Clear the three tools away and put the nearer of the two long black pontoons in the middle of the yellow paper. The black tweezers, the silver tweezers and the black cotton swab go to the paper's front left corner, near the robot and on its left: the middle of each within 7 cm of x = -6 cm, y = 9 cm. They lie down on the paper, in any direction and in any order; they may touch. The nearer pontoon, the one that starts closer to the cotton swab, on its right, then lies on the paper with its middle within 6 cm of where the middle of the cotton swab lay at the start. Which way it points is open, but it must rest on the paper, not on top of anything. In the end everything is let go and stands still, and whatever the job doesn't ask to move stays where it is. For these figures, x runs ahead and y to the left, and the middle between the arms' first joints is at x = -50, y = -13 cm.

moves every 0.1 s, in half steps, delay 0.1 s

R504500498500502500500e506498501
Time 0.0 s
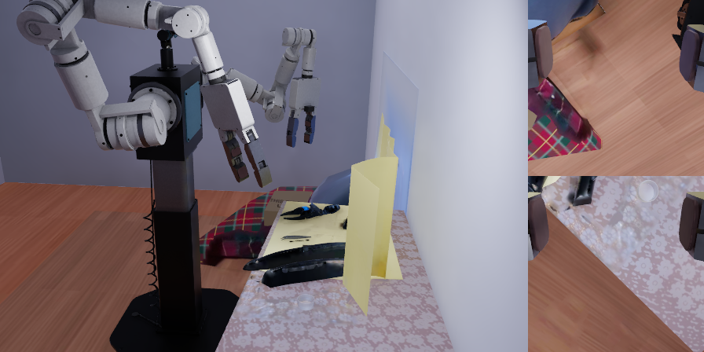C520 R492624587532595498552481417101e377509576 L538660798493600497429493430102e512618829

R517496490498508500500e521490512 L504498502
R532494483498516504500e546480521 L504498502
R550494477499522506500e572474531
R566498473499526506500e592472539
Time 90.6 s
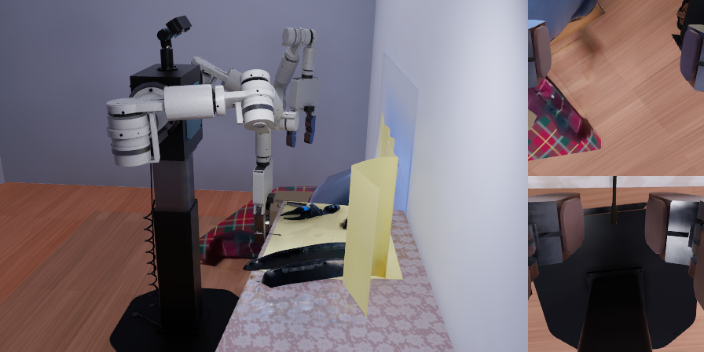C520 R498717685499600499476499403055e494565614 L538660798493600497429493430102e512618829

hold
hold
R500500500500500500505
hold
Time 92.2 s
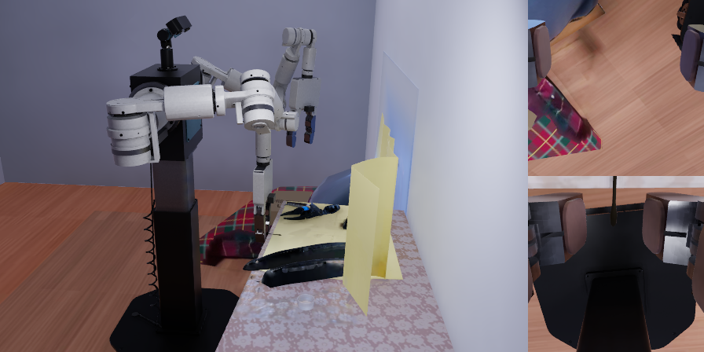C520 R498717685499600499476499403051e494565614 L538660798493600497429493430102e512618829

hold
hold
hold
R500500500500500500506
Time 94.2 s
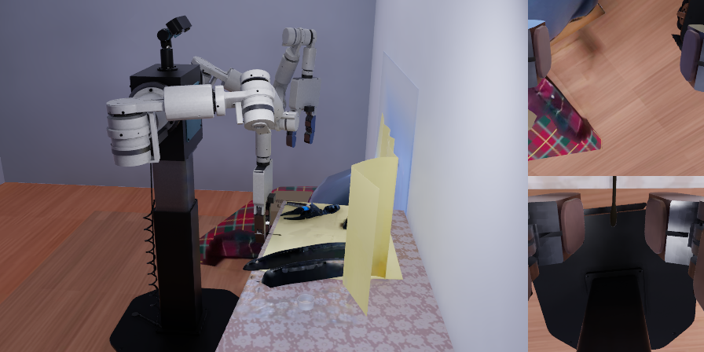C520 R498717685499600499476499403050e494565614 L538660798493600497429493430102e512618829

R500500500500500500505
hold
hold
hold
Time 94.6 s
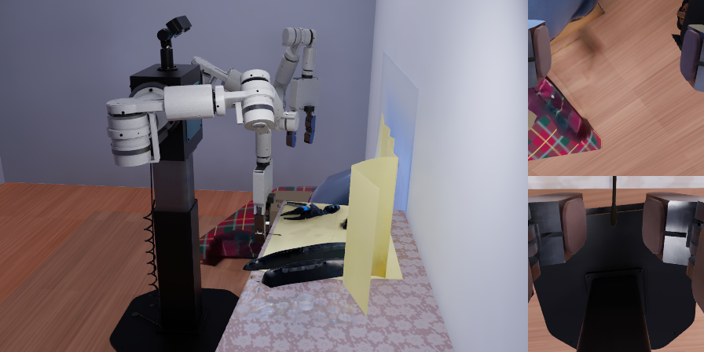C520 R498717685499600499476499403052e494565614 L538660798493600497429493430102e512618829

hold
hold
hold
R500500500500500500505
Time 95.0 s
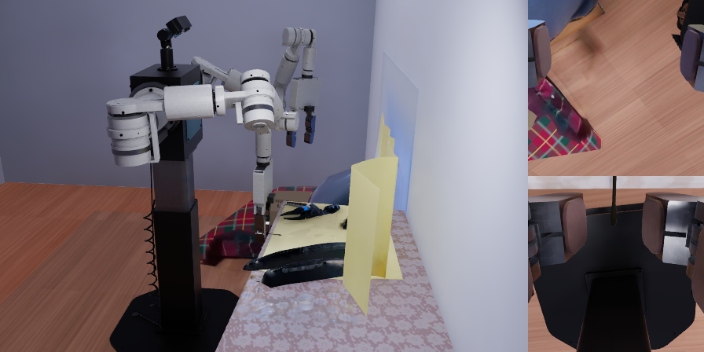C520 R498717685499600499476499403053e494565614 L538660798493600497429493430102e512618829

hold
hold
hold
hold
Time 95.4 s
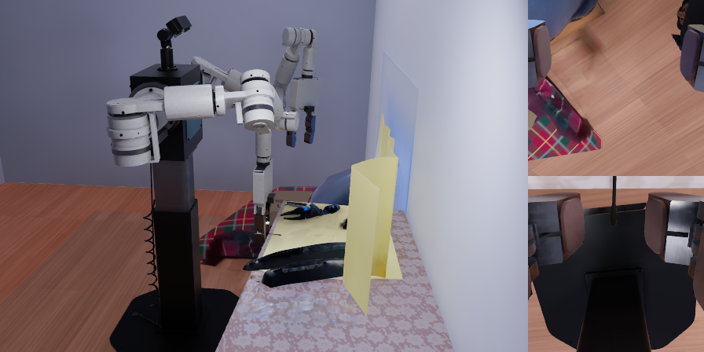C520 R498717685499600499476499403054e494565614 L538660798493600497429493430102e512618829

hold
hold
R500500500500500500505
hold
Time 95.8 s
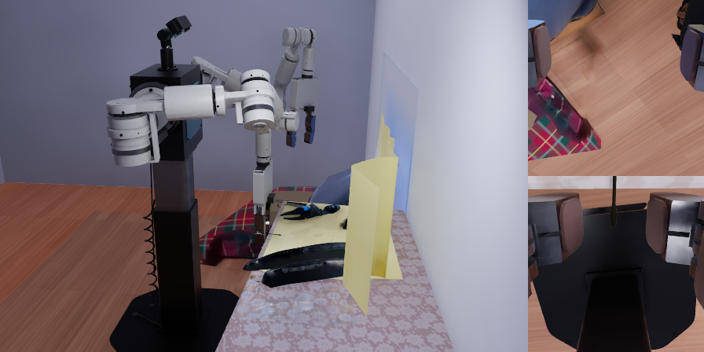C520 R498717685499600499476499403055e494565614 L538660798493600497429493430102e512618829

hold
hold
hold
hold
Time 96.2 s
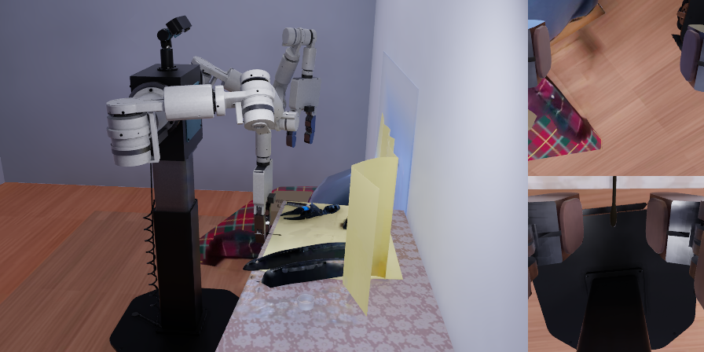C520 R498717685499600499476499403054e494565614 L538660798493600497429493430102e512618829

hold
R500500500500500500505
hold
hold
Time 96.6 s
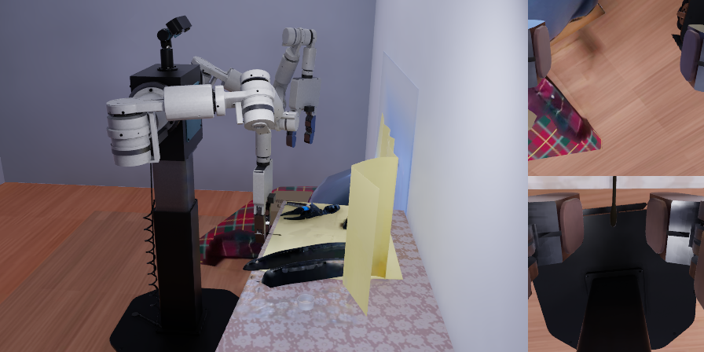C520 R498717685499600499476499403053e494565614 L538660798493600497429493430102e512618829

hold
hold
hold
hold
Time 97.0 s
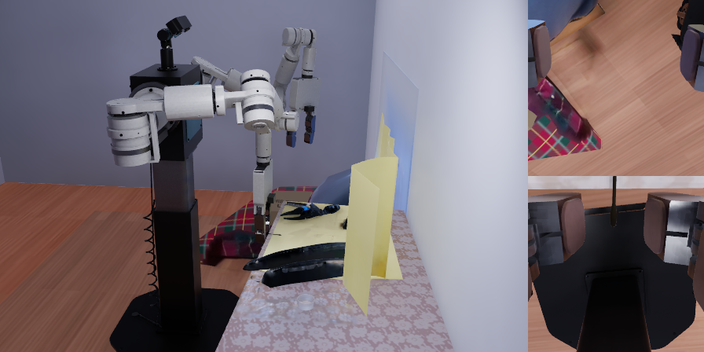C520 R498717685499600499476499403052e494565614 L538660798493600497429493430102e512618829

hold
R500500500500500500461
R500500500500500500461
hold
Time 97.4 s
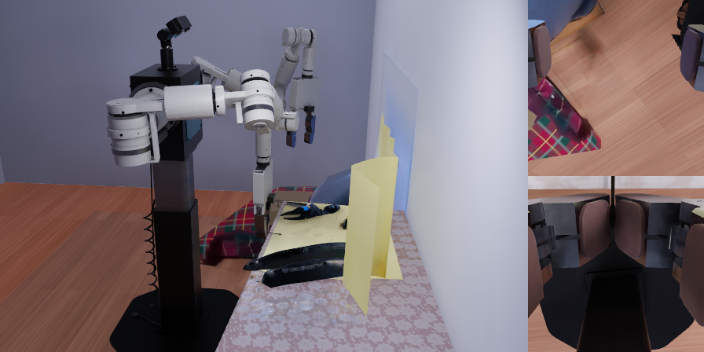C520 R498717685499600499476499403016e494565614 L538660798493600497429493430102e512618829

hold
hold
hold
hold
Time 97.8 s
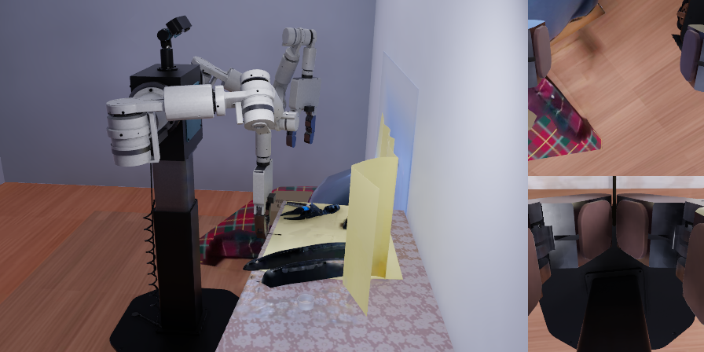C520 R498717685499600499476499403014e494564614 L538660798493600497429493430102e512618829

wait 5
R500488500
R500476500
R500470500
R498470500
R500472502
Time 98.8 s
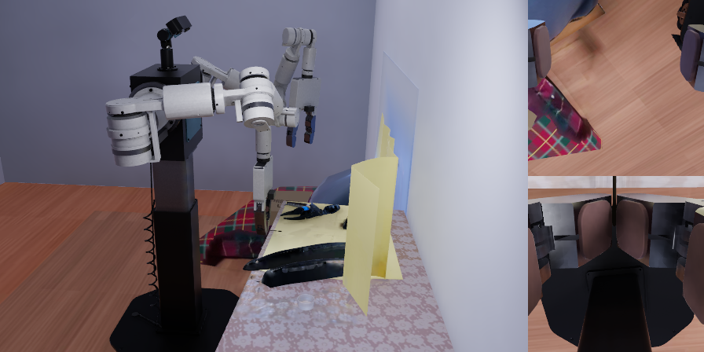C520 R498713685499600499476499403014e493562613 L538660798493600497429493430102e512618829

R500484502
R508486501
R516482500
R523478504
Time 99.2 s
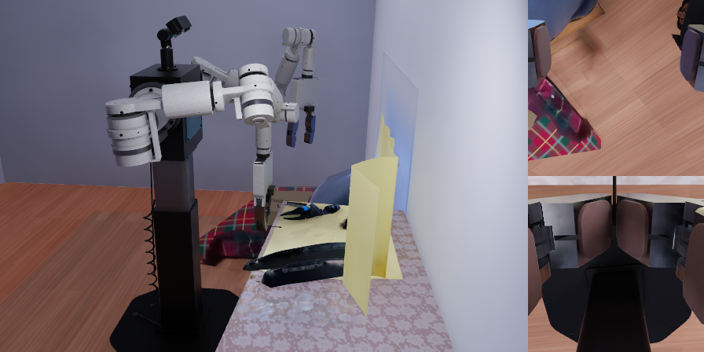C520 R499709685499600499477499403014e493560613 L538660798493600497429493430102e512618829

R518482502
R518482502
R518480502e493484507
R521480504e491482509
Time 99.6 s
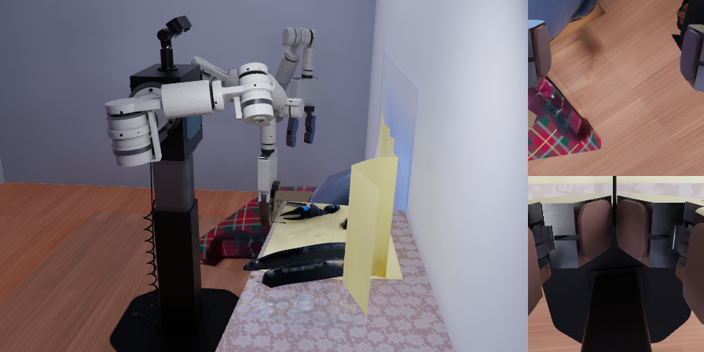C520 R503705686499600499477499403014e492559612 L538660798493600497429493430102e512618829

R524480502
R516484502
R506492501
hold
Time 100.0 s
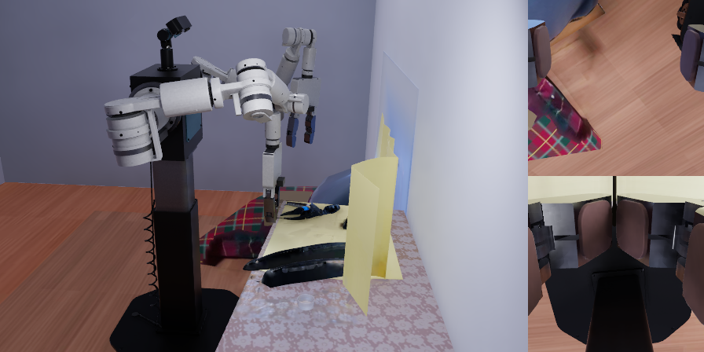C520 R506702686499600499476499403014e491557613 L538660798493600497429493430102e512618829

hold
hold
R502500520504502502500e502506504
R509496569513504505500e509524511
R519486629525508509500e516548518
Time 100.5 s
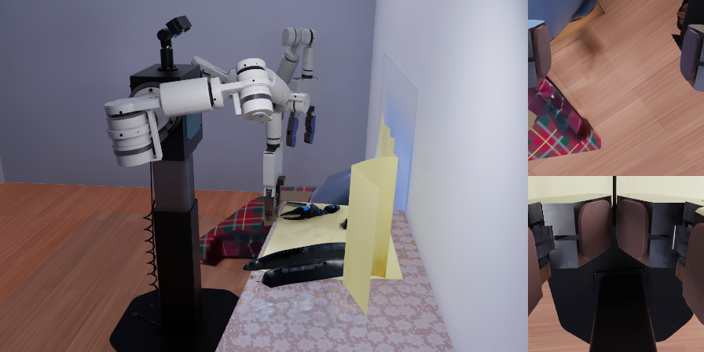C520 R508701692498600503475502403014e492560614 L538660798493600497429493430102e512618829

R526478672536514514500e519564524
R537470685540518518500e517574526
R544464674540520518500e515578529
R548464648538520516500e510572523
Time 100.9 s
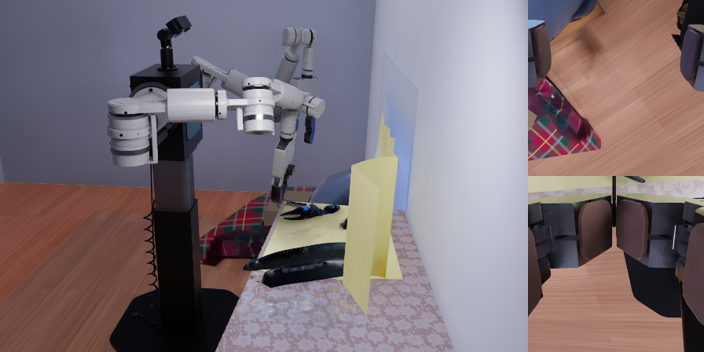C520 R515695724490596527464522409014e495571618 L538660798493600497429493430102e512618829

R544472610530518513500e506558519
R529486563517512508500e501536514
R509494525507504505500e501514506
R500498504
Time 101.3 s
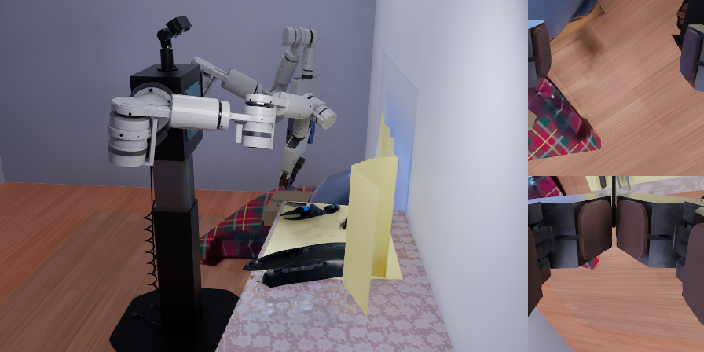C520 R522690744487588545453535419014e496581622 L538660798493600497429493430102e512618829

hold
hold
hold
R502540502e502524500
R502612502e504568504
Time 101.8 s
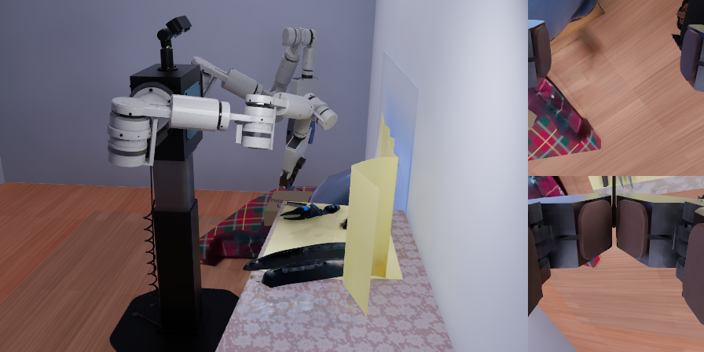C520 R523691745486588546452535419014e496583623 L538660798493600497429493430102e512618829

R496628498e502578504
R490570497e502542500
R496516500
hold
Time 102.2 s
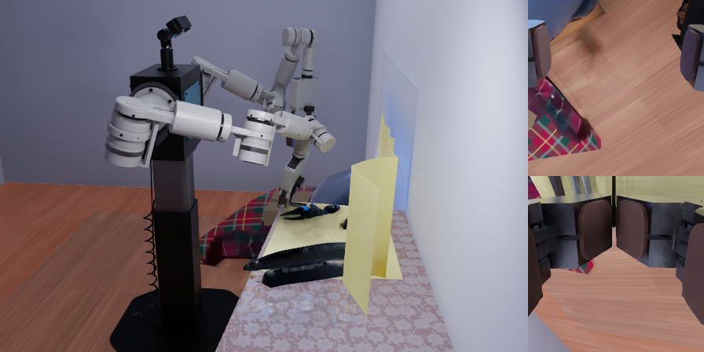C520 R522709744486588545452534419014e496593624 L538660798493600497429493430102e512618829

hold
hold
R500500500500500498528
R500500500500500498528
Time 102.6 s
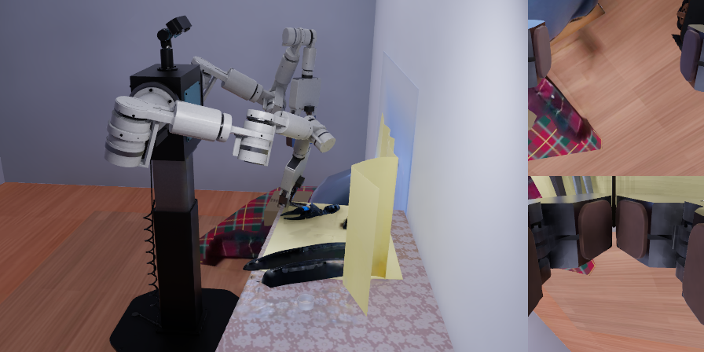C520 R522709744486588545453534419024e496593624 L538660798493600497429493430102e512618829

R498498498500500500509
R500500500
hold
hold
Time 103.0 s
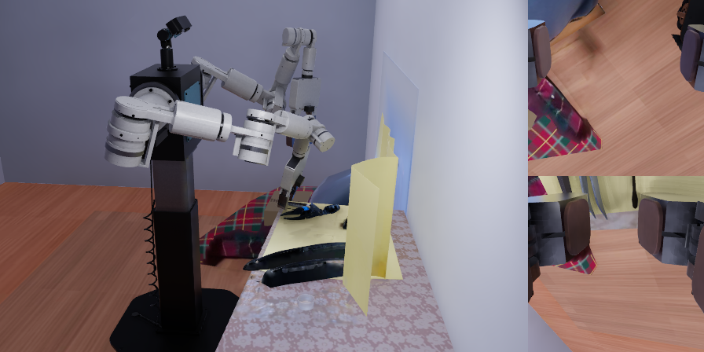C520 R522708745486588546453535419041e496592623 L538660798493600497429493430102e512618829

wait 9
R503466492e503480486
R503404476e506440465
R505390473e504428459
R507440485e502460478
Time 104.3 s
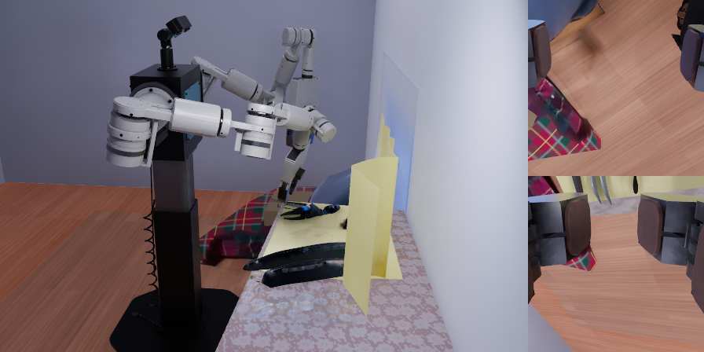C520 R522697742486588546453535419041e497587620 L538660798493600497429493430102e512618829

R504486496
hold
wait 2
R507504475498496496500e503496488
R527514411491484489500e506482457
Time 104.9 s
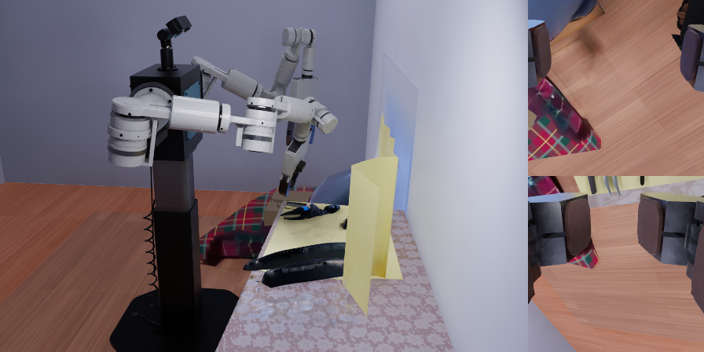C520 R523693740487588546453535419041e497582616 L538660798493600497429493430102e512618829

R547520328480472480500e506464421
R559518257471462473500e501446389
R557506213467456473500e488432368
R547492194465456477500e476426362
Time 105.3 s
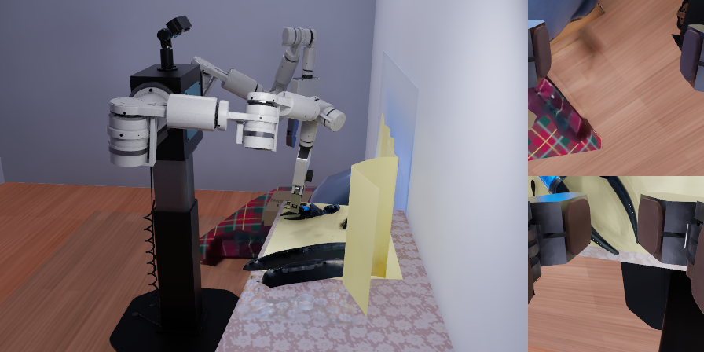C520 R532697692493597525485523404041e496573597 L538660798493600497429493430102e512618829

R528478204466456481500e462430365
R509468238469462487500e456438382
R497468299477472492500e456452408
R496480380488484497500e470472443
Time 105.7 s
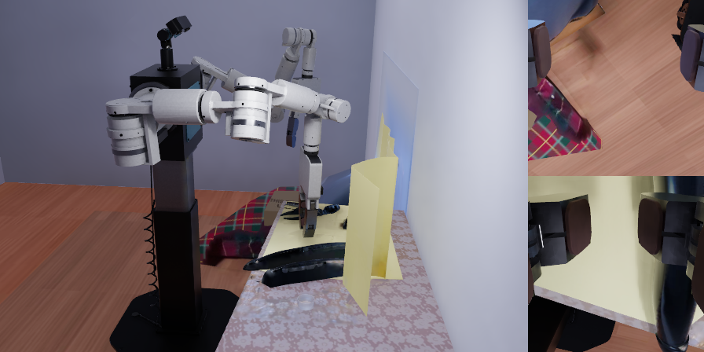C520 R535693643499600503513503401041e491561576 L538660798493600497429493430102e512618829

R497492454496494498500e488490477
R499498492
hold
hold
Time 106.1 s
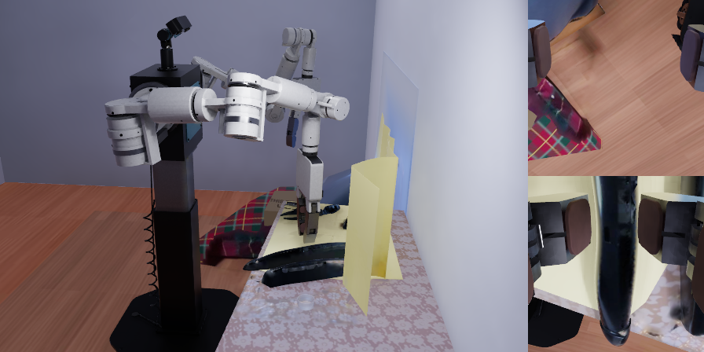C520 R534691632499600499518499402041e487558569 L538660798493600497429493430102e512618829

hold
R502510498500500500533
R501520494500500500533
R500524496500500500510e499488514
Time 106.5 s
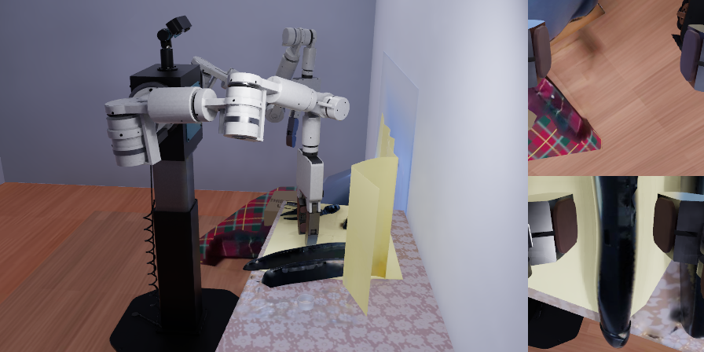C520 R534692632500600500518500402068e487558569 L538660798493600497429493430102e512618829

R500528498e500484520
R502526496498500500506
R500518498
R500516502
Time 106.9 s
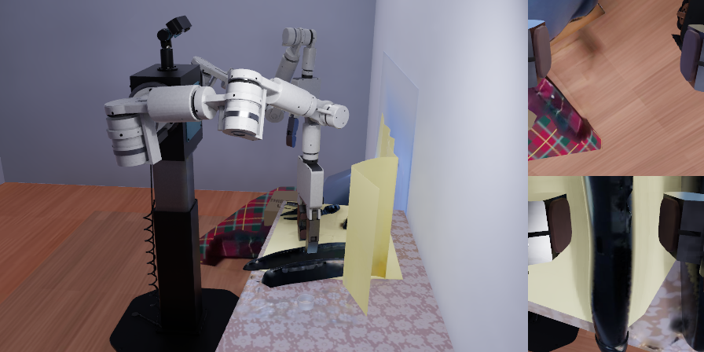C520 R534697631500600499518499402071e488557571 L538660798493600497429493430102e512618829

R500522500
R500522500e501496512
R500520500e501492512
R500516498500500500505
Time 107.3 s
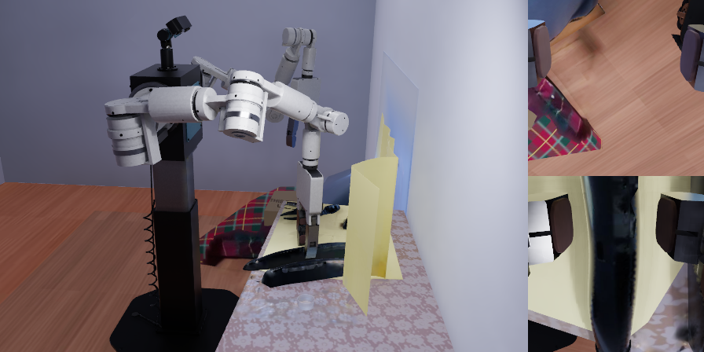C520 R534702631499600499518499402072e488559572 L538660798493600497429493430102e512618829

R498514498
R498512502
R498512504
R498510504
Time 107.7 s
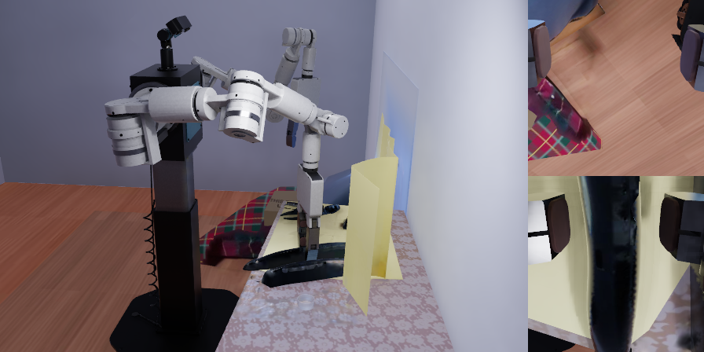C520 R534704632499600500518500402074e489559573 L538660798493600497429493430102e512618829

R498510504
R498506502
R498506502
R500508502
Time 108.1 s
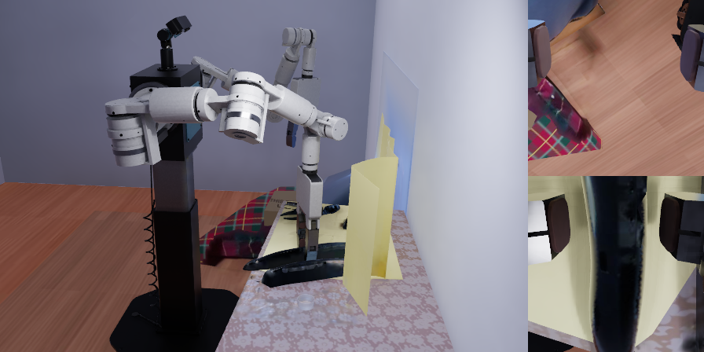C520 R534706632499600500518500402072e489560574 L538660798493600497429493430102e512618829

R500508502
R498506502
R498506502
R500506502
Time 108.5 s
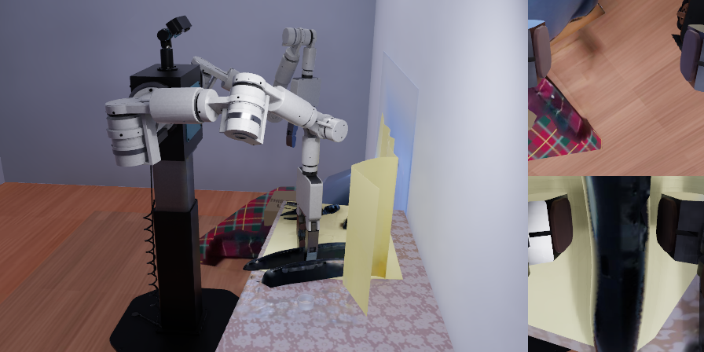C520 R534707633499600500518500402071e490561574 L538660798493600497429493430102e512618829

R500506500
R498504500
R498504500
R500506502
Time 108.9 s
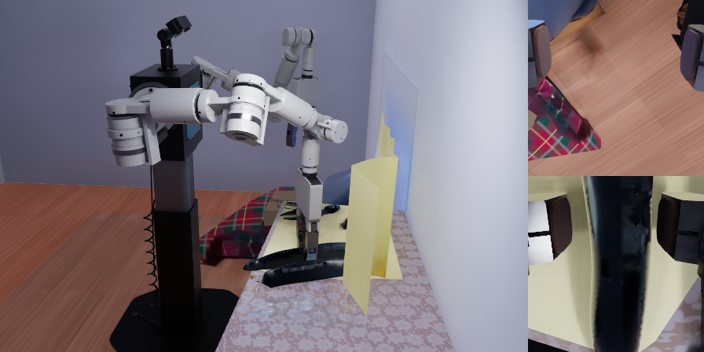C520 R534708633499600500518500402075e490561574 L538660798493600497429493430102e512618829

R500506502
R498504502
R498504500
R500506500
